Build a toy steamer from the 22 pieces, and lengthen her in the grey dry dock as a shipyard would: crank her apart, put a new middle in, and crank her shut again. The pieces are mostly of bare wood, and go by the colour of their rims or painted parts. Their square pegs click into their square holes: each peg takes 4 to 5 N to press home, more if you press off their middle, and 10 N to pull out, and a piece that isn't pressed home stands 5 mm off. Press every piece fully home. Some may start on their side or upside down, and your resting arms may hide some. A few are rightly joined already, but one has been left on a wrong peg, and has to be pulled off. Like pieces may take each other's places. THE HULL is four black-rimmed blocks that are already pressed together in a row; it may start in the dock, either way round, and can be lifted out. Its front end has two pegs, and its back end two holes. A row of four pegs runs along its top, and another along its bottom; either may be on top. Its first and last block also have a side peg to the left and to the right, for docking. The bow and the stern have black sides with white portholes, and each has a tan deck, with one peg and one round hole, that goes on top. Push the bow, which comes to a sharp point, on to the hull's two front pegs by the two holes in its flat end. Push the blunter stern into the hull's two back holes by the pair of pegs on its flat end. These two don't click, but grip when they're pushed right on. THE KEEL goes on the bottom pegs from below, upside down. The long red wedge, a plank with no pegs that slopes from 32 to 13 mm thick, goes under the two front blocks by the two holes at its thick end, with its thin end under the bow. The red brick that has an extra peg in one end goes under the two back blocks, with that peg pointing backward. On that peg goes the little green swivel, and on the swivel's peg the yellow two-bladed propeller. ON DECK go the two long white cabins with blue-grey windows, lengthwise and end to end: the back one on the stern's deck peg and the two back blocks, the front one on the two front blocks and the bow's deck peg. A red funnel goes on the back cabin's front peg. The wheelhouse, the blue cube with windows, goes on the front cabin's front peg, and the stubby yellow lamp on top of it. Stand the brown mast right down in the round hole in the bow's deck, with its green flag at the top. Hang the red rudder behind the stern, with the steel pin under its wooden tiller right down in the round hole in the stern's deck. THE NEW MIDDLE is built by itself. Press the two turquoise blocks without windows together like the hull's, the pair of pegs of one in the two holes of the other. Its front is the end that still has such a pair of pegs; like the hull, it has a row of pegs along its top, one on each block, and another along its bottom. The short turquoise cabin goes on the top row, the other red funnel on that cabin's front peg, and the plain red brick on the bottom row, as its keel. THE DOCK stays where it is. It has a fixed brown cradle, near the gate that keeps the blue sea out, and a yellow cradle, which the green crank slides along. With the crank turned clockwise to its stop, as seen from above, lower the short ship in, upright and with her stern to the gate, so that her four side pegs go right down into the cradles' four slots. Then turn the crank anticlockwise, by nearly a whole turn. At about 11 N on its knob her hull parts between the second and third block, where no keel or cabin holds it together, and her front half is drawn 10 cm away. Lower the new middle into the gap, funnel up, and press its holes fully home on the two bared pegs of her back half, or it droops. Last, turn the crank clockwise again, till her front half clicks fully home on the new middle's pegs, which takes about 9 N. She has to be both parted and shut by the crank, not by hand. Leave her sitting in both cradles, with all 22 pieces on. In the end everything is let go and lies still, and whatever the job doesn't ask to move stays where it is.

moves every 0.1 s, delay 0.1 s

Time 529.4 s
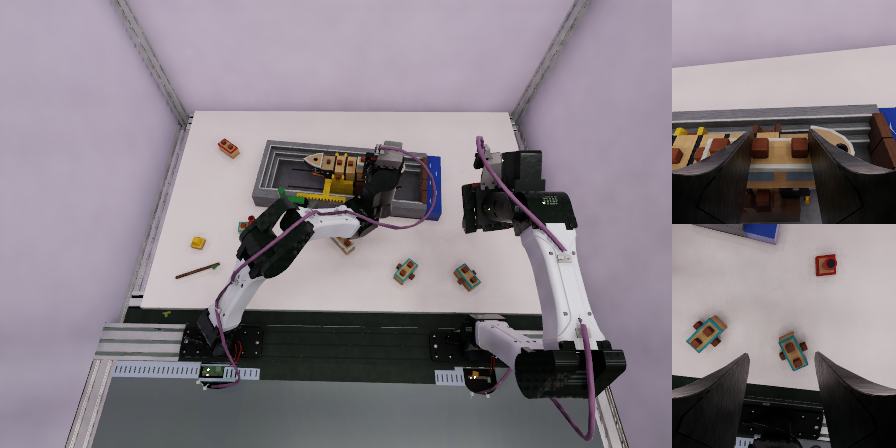C561 R571687352496583556599497512054 L523696410511497599599505489045

L495480512513502489490
L496481512511503490490
L496482513509503491490
L497482513507503492490
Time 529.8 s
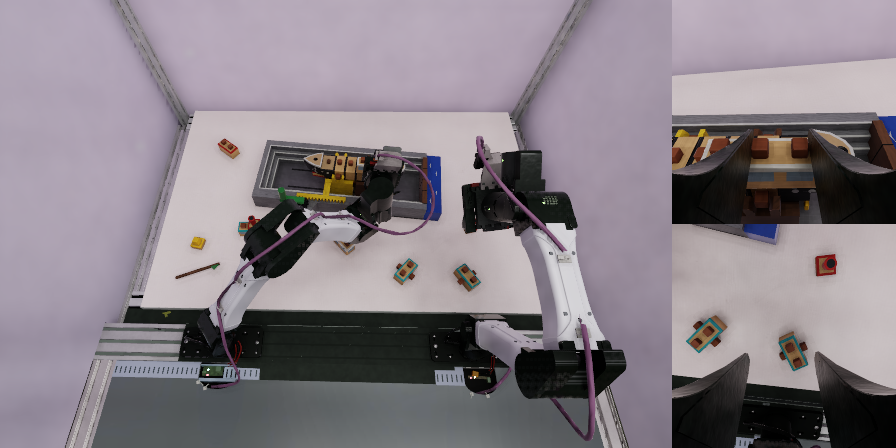C561 R571687352496583556599497512054 L523696409510491599599503490045

L497482514507503492490
L497482514506504492490
L497482514506504492490
L497482514506504492490
L497482514506504492490
L497482514506504492490
L497482514506504492490
L497482514506504492490
L497482514506504492490
L497482514506504492490
L497482514506504492490
L497482514506504492490
L497482514506504492490
L497482514506504492490
L497482514506504492490
L497482514506504492490
L497482514506504492490
L497482514506504492490
L497482514506504492490
L497482514506504492490
L497482514506504492490
L500500500500500500490
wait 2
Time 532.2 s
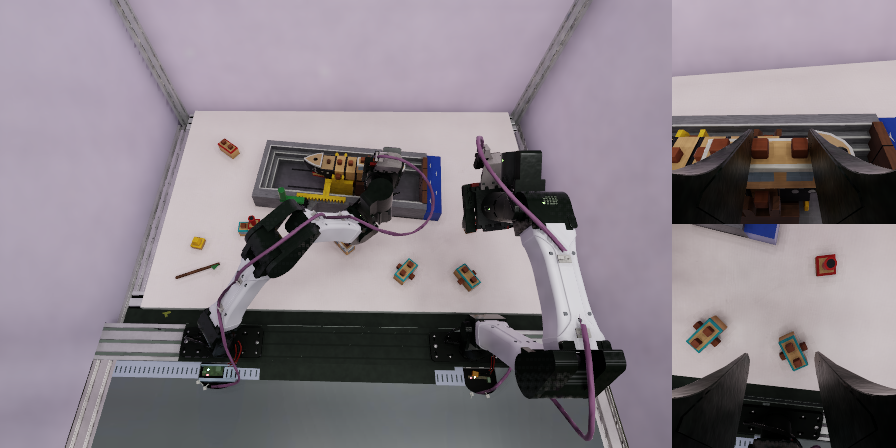C561 R571687352496583556599497512054 L523696409510491599599503490045

L499499501
L499498502
L499499501
L499500500
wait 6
L499499498
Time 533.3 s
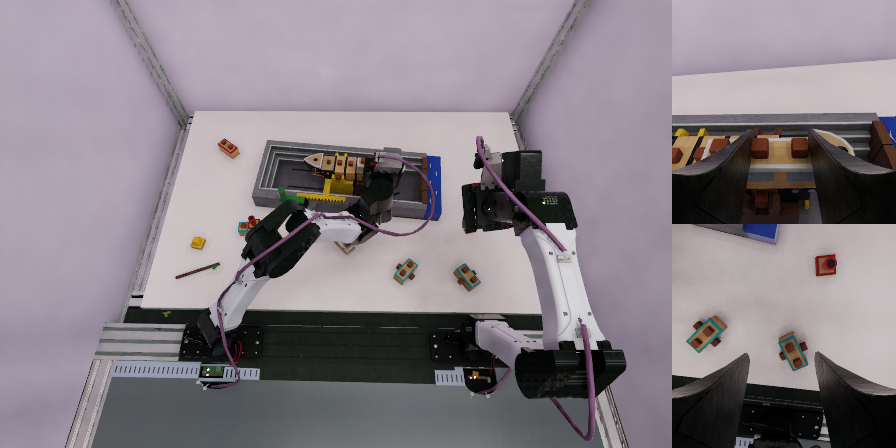C561 R571687352496583556599497512054 L523696409510491599599503490045

L499497495
L499493494
L499490492
L500484493
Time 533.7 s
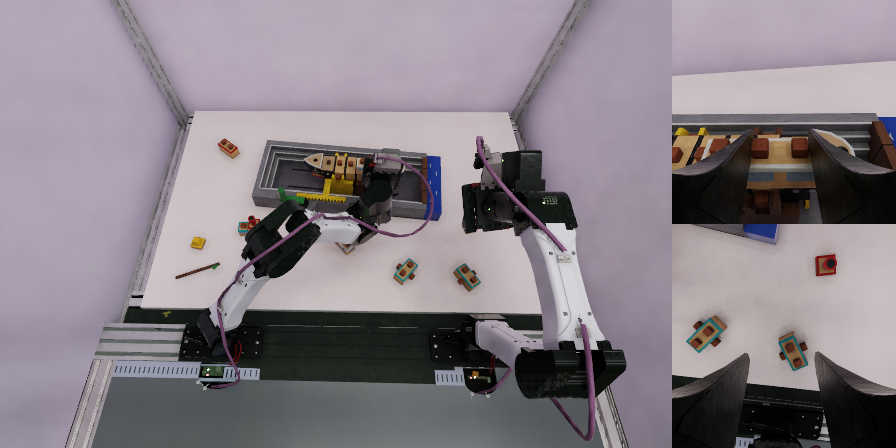C561 R571687352496583556599497512054 L523697409510490599600502490045

L500478494
L500475494
L501473494
L501472494
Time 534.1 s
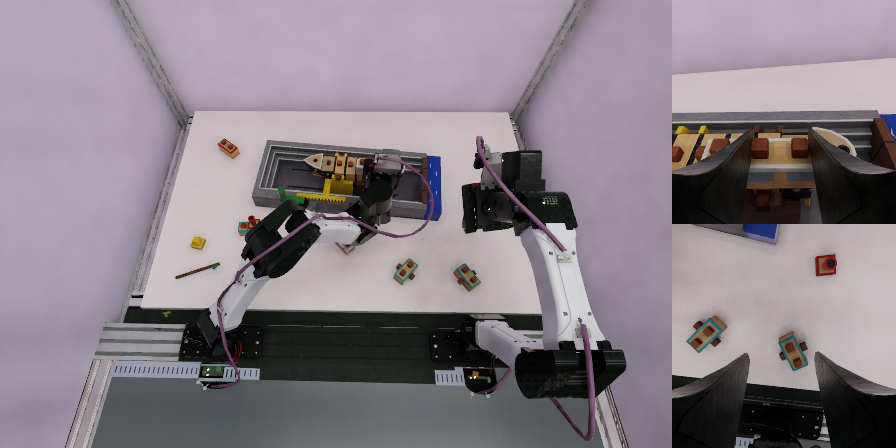C561 R571687352496583556599497512054 L523697409510491599599503490045

L501472494
L501472495
L501472495
L501472495
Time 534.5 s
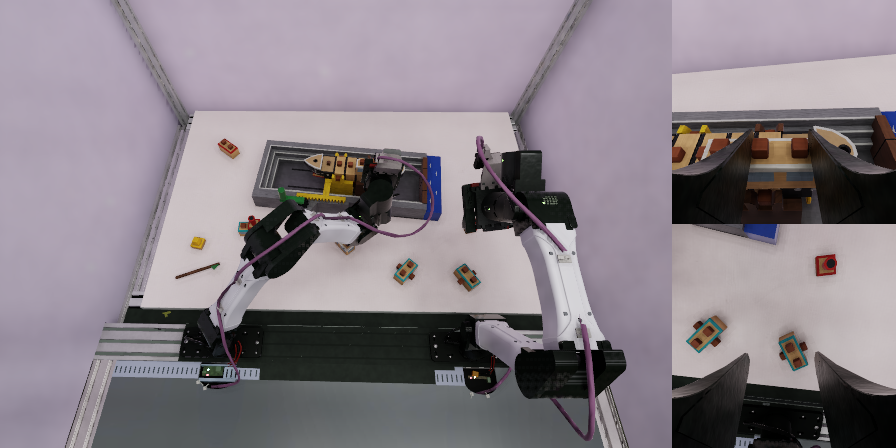C561 R571687352496583556599497512054 L523697409510492599599504490045

L501472495
L501471495
L501471495
L501473495
L502477496
L502481496
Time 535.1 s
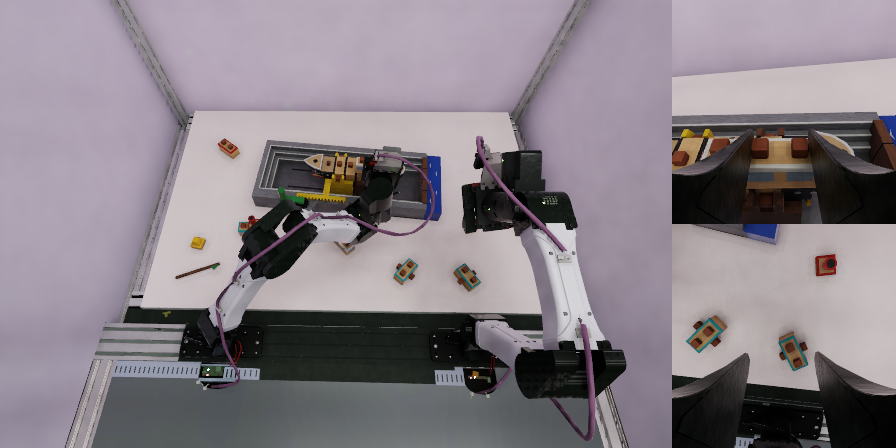C561 R571687352496583556599497512054 L522695408510491599599504490045

L503482496
L502481496
L502481496
L502481496
L502482496
L503481496
L503482496
L503484496
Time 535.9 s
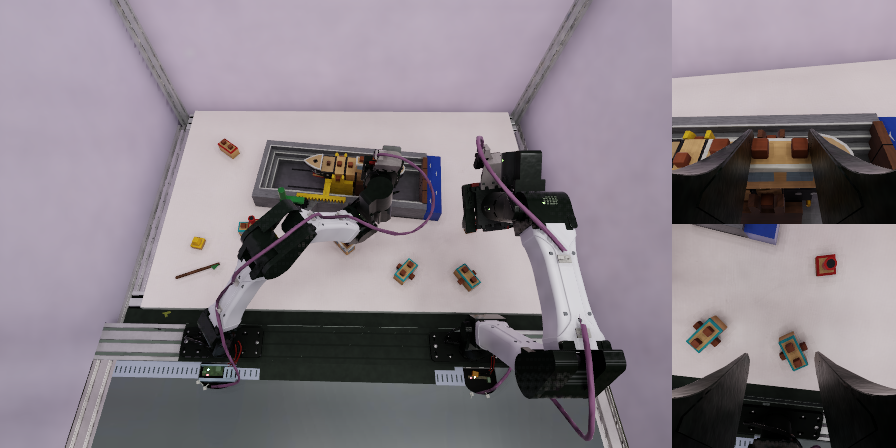C561 R571687352496583556599497512054 L522694408510491599599504490045

L503486496
L503485496
L503485496
L503486496
L503485496
L503486496
L503485496
L503485496
L503486496
L503486496
L502491502503501498490
L500497508506501496490
L501495512509502494490
L502496514511502494490
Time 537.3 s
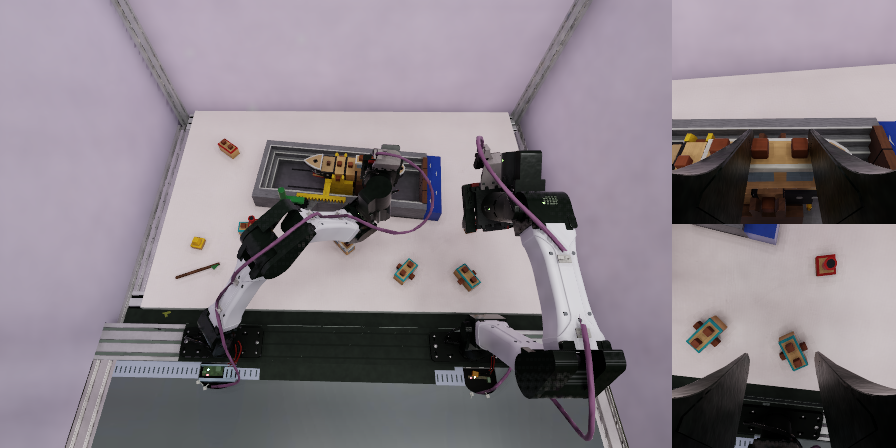C561 R571687352496583556599497512054 L521691410509488599600500491045

L506502509508502497490
L510505503506503499490
L511502499504503500490
L510500498503503500490
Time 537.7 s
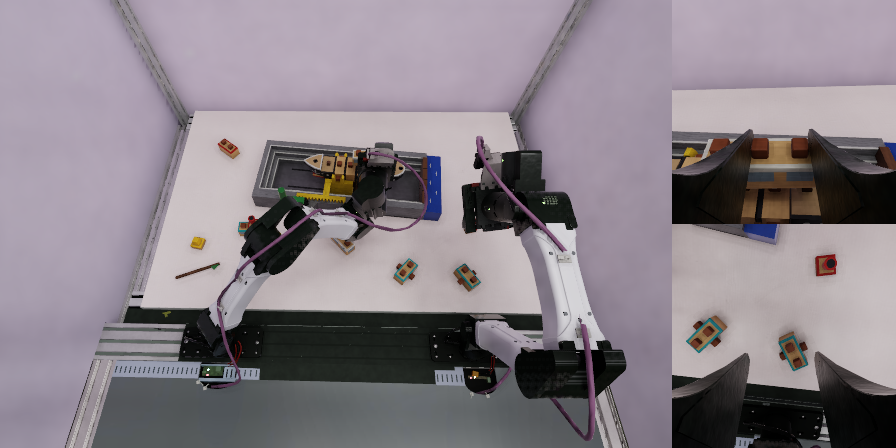C561 R571687352496583556599497512054 L519691413508481598600497491045

L510503498502503501490
L510506498501503502490
L510507498500503502490
L510507498500503502490
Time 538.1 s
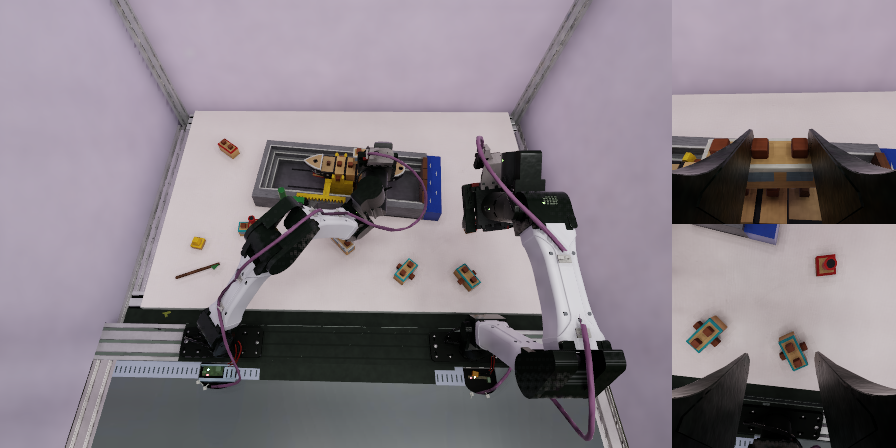C561 R571687352496583556599497512054 L520690413508480598600496491045

L510507498500503502490
L510508498500503502490
L509508498500502502490
L509508498500502502490
L509508498500502502490
L509508498500502502490
L509507498500502502490
L509507498500502502490
L507506498
L506504499
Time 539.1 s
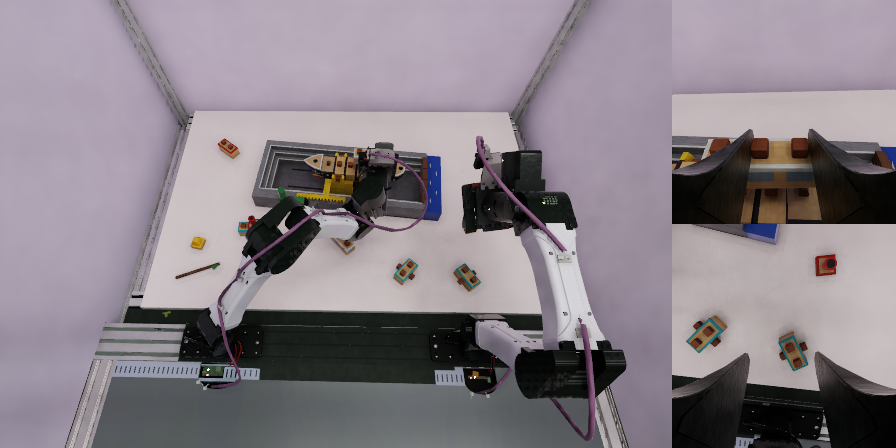C561 R571687352496583556599497512054 L520691413508480598600497491045

L506502498
L505502499
L505503498
L505503499
L505503498
L505503498
L505503498
L505503498
L505503498
L504503499
L504502499
L503501498
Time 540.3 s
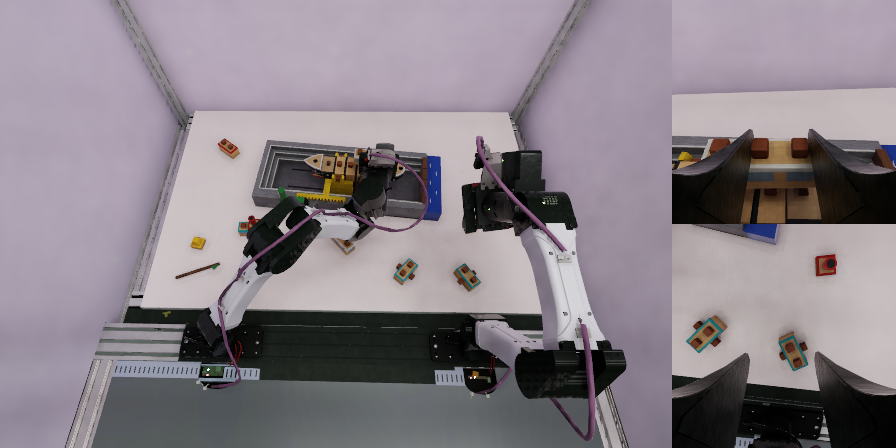C561 R571687352496583556599497512054 L521692413509480598600498490045

L503499498
L502499498
L502499498
L502499498
L503499498
L502499498
L502499498
L502499499
L502499499
L502500499
L502500499
L502500499
L502499499
L502500499
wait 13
L501502499
L502505499499501500490
L502505499
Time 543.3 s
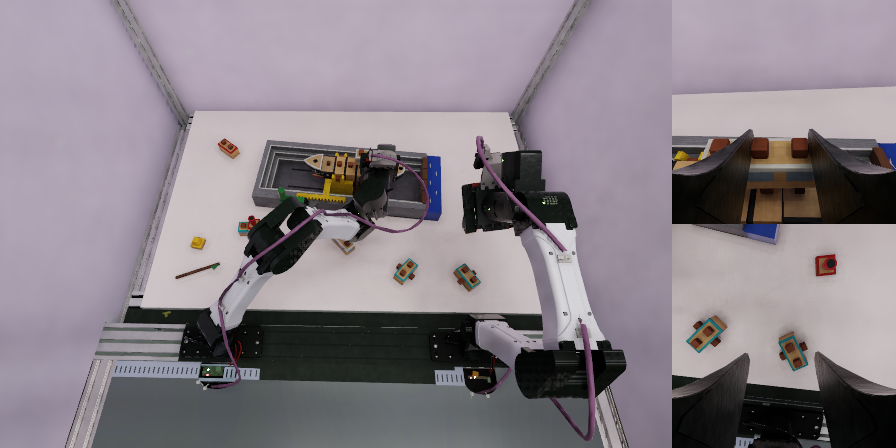C561 R571687352496583556599497512054 L522692413510480598599498490045

L502504499
L501504499
L501504499
L501503499
L501504499
L501503499
L501504499
L501503500
L500503500
L500503500
L500503500
L500503500
L500503500
L500503500
L500503500
L500503500
L500503500
L500503500
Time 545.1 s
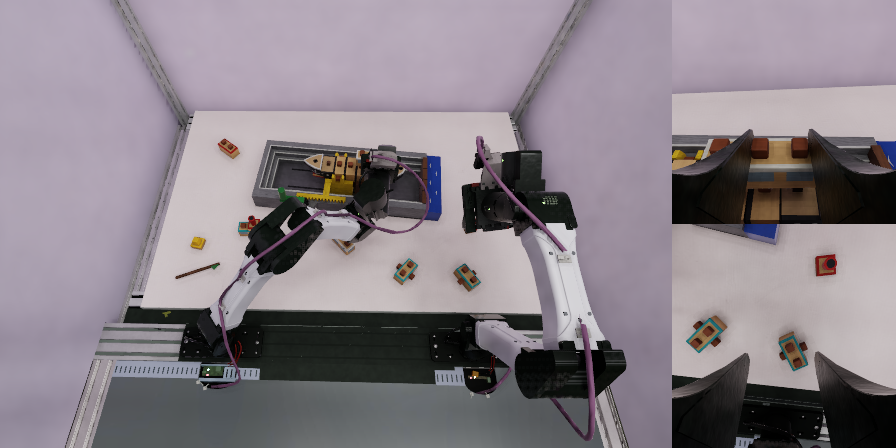C561 R571687352496583556599497512054 L522693413510480597599498489045

L500503500
L500502500
hold
hold
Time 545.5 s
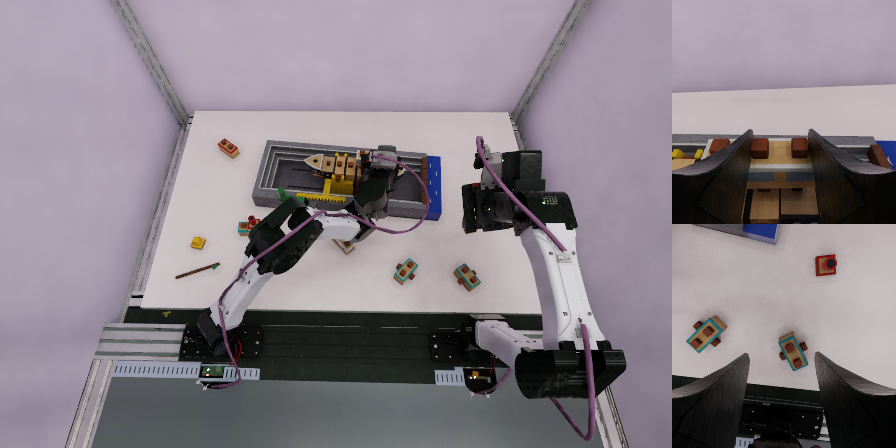C561 R571687352496583556599497512054 L522693413511481598599498489045

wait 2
L500510500499500502490
L501518501498500503490
L501527501497500504490
L501532501497500505490
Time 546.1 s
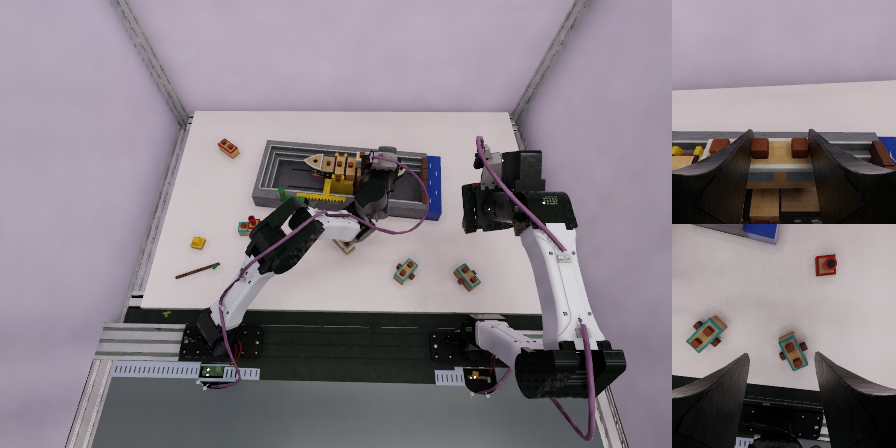C561 R571687352496583556599497512054 L523696413511482598599500489045

L500525501497500504490
L500524501497500504490
L500526501496500504490
L500527501496500504490
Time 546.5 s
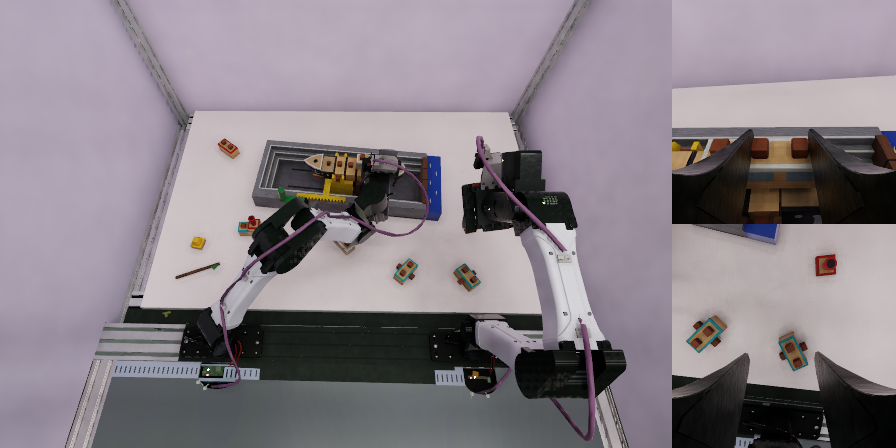C561 R571687352496583556599497512054 L523697413511481598599500489045

L500527502496500504490
L500527502495500504490
L500529502495500504490
L500530502495500505490
